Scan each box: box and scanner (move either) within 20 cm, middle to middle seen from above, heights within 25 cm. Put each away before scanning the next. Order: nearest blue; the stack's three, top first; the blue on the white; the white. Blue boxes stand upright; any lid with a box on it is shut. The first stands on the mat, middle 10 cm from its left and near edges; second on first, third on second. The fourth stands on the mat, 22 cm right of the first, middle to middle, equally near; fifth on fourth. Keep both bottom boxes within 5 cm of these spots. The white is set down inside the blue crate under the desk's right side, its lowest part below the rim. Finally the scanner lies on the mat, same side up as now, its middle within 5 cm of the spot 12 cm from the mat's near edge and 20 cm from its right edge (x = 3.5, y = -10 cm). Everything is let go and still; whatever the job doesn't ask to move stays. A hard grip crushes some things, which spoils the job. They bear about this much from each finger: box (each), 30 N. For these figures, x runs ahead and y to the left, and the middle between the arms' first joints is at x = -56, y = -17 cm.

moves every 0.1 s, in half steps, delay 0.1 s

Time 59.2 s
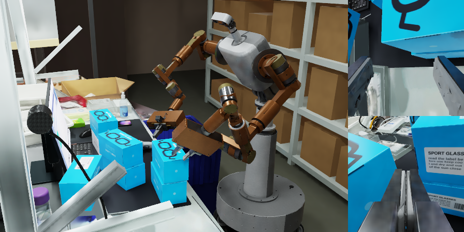C520 R478653604459533415415519549000e492629749 L504645541445575536583549526040e569653564

R435498528517496506500e472498520
R434496529514496507500e470498523
R433492531514494507500e470498525
R435488534514492507500e470498525
R435484534513492507500e469496527
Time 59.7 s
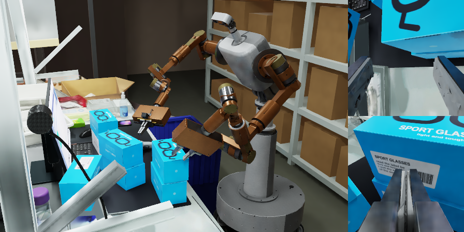C520 R461652612460542419411505546000e485628755 L504645541445575536583549526040e569653564

R439480533512490508500e470494525
R442476532510488508500e472496526
R444474531507488509500e473496527
R449470530506488508500e473494527
R453470530506488508500e476494525
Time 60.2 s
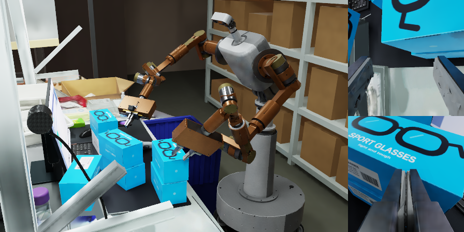C520 R446646620465547419407493536000e477627761 L504645541445575536583549526040e569653564

R456468527504488508500e479494522
R463470525502490507500e482496521
R469472521502492507500e483496517
R475476517500492506500e486496514
R481482512501494504500e490498511
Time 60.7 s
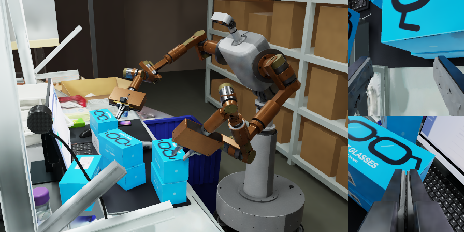C520 R437638626470547417405485526000e473626767 L504645541445575536583549526040e569653564

R488490509e495498507
R497496503e499500504
hold
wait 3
L492498504e498498499
L471496517502498494500e490490499
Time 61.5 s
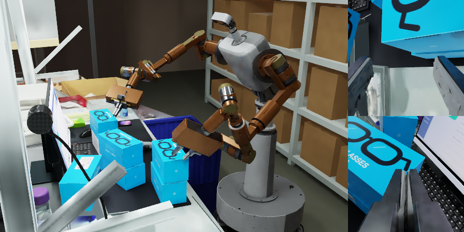C520 R434637628470547417405483525000e471625768 L504645541445575536583549526040e568653564

L443492535505494487500e479478499
L420490552507490481500e468468499
L407494564507486475500e461460501
L402498571506482472500e457454502
L403504574504478472500e456450503
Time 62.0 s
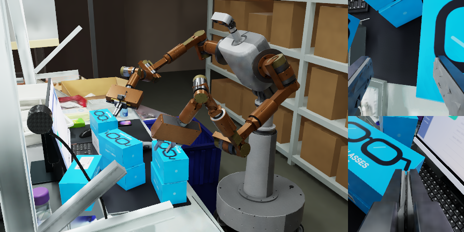C520 R434637628470547417405483525000e471625768 L486644553455582535587532537040e561646564

L411510570502474471500e456450503
L420516563499472472500e459450507
L433518550496472475500e464452506
L447516536496474482500e470460506
L462512523496478488500e479470505
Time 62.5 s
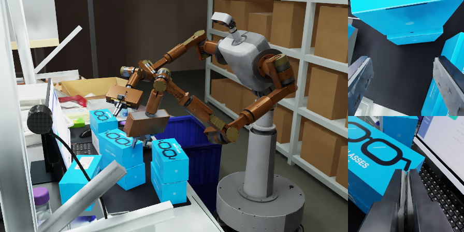C520 R434637628470547417405483525000e471625768 L465648570469591526580510559040e551634565

L478508513496488492500e488482504
L492504506e495492502
hold
hold
hold
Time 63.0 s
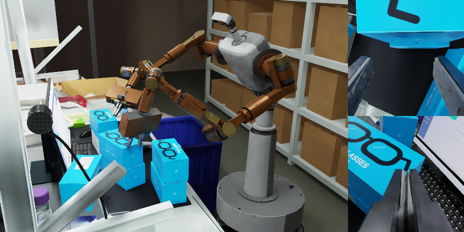C520 R434637628470547417405483525000e471625768 L461649572472593522576508564040e549630566

hold
R497512497 L500506500
R492522493 L501512503
R490526492 L501512503
R489526494 L501514503
R490526492 L501514504
R490526492 L501516504
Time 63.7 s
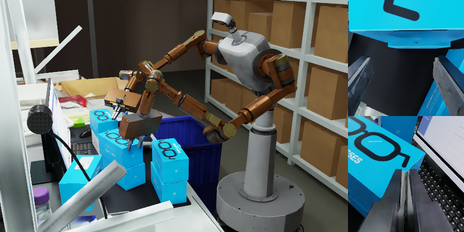C520 R432641626470547417405483525000e472626767 L461652572472593522576507565040e549632566

R492526493 L501516503
R490526492 L501514503
R493518495 L501510503
R495516496 L501510503
R492522493 L501512503
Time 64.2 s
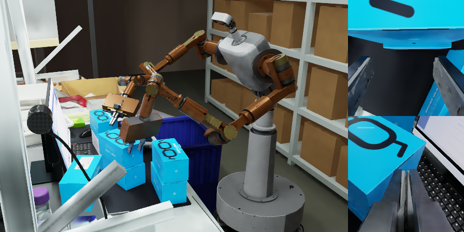C520 R430647625470547417405483525000e474627765 L461655573472593523576507564040e551634566

R490526492 L501514503
R490526492 L501514503
R490524492 L501514503
R492526493 L501516504
R492522493 L501514503
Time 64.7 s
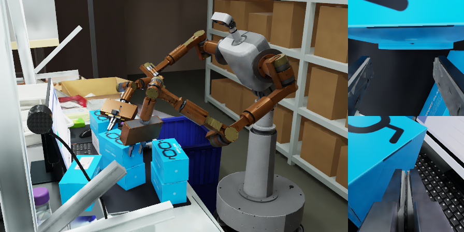C520 R427654623470547417405483524000e477627762 L461659574472593522576507564040e552636566

R493516489 L498506506
R493512483 L495502509
R496510482 L493500508
R498502489 L496500505
R503500492 L495500507
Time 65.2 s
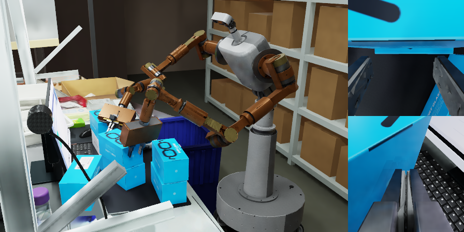C520 R425658620470547417405483524000e479625758 L461660576472593523576507564040e551637567

R507500492 L493500508
R507500492 L494500506
R506500494 L494500506
R506500494 L493500508
R506500494 L493498508
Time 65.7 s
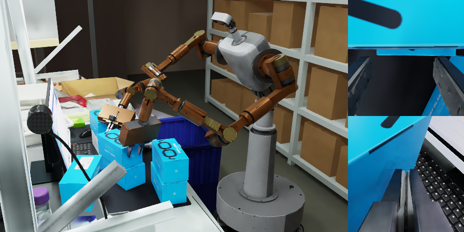C520 R424658619469547417405483526000e480624756 L460660576472594521576508565040e551636568

R504494495 L495494507
R503490497 L498490506
R505486498 L499486504
R503480497 L496480505
R503474499 L496474505
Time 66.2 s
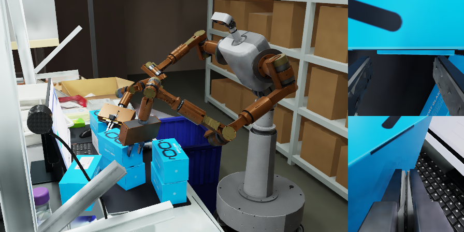C520 R424657618469547417405483526000e480623756 L460659576473594521575507565040e550635568

R503470499 L496470505
R503480497 L497480503
R503492497 L497492503
L496498505
L496498505
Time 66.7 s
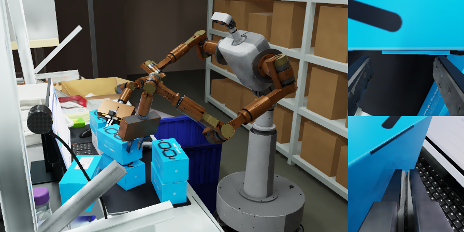C520 R424652618469547417405483526000e479622757 L460655576473594521575507565040e548633568

L498498506
L498498506
L497498503
L497498503
L496498505
L496498505
L496498505
R503498499 L496498505
L496498505
R503498497 L496498505
R510494508 L503494514
R515490518 L509490522
R515490522 L510488527
R515490522 L510488527
R516490521 L510490527
R516490521 L510490527
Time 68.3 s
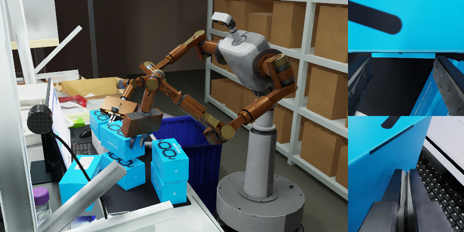C520 R427649623469547417405483526000e475626763 L463653580474594520575507565040e549635569

R515490522 L510490527
R514492520 L506490524
R515492518 L506490524502502501500
R517490519 L508488524
R518488521 L510488525501504503500
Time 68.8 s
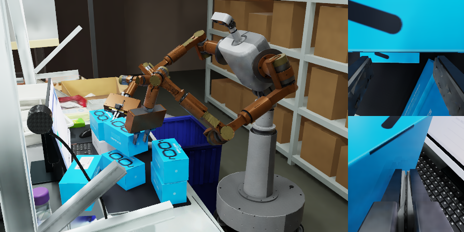C520 R431647629469547418405483526000e472629769 L466651586474594520576507565040e549636570

R518488521497498501500 L510488527
R518490521 L508488524
R516490521 L508488524
R516488521 L510488527502502501500
R518490521 L510490527
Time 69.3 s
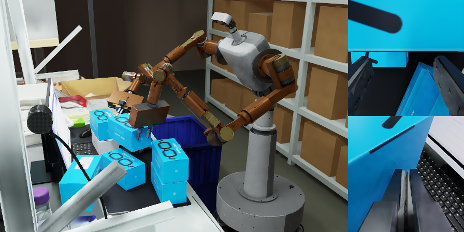C520 R434645635469547417405483526000e470632775 L469648591474594521577507564040e548637571

R519490519 L508488524502504501500
R519488518 L509488522
R519486518 L509486522501504503500
R519488519 L509486522
R519488519 L509486522502504501500
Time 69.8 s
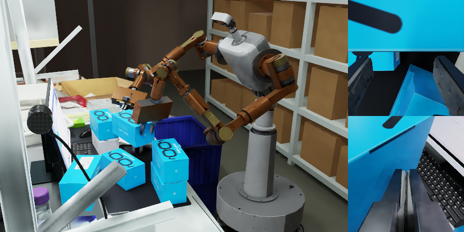C520 R438642640469547417405482526000e468634780 L472645596474594522578507562040e547637573

R521488518 L509488522
R521486518 L509486522501504503500
R519486519 L508486524
R514492514 L505490517
R516492510 L503490514502504501500
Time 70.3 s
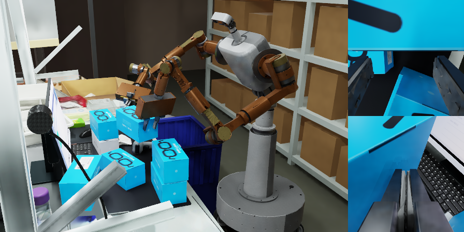C520 R442639645469547417405482526000e467635784 L475642601474594523580507560040e547637574

R522488510498500499500 L508486513502506501500
R523484513 L510484514502506501500
R525484513 L509484516502506501500
R525484513 L509484516501506503500
R523484513 L508484513501506503500
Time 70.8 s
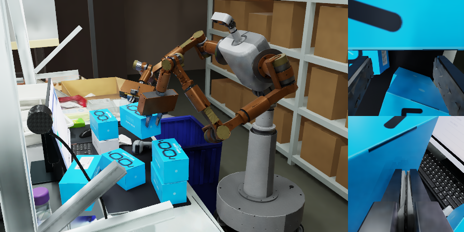C520 R447636649468546417405483527000e466636786 L478639603476594525582506557040e546636574

R524486504497500501500 L507484505502508501500
R527484497 L509484499502508501500
R530484494 L510484495501508503500
R530484494 L508484494501510503500
R523486495 L505486498502508501500
